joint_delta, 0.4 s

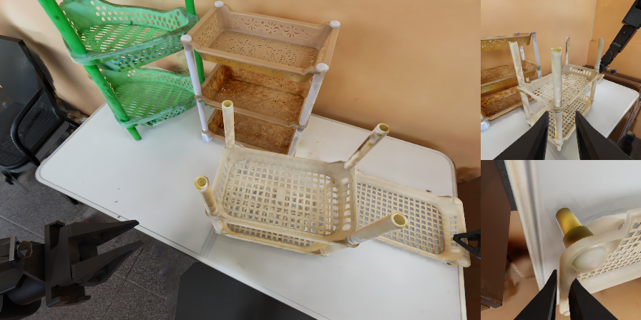R joints -7 84 74 -88 68 -4 1, 314 -518 28, 43 12 -90, 32 91 27, 11. L joints -41 -36 20 124 36 -58 2, 279 184 265, 43 -90 -4, -90 -43 0, 29. Torso joints 40. Base. Camera 219 26 586, 50 0 -87, 0 -100 0

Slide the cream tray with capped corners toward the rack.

R551521540443491501598489 L500500500500500500500501
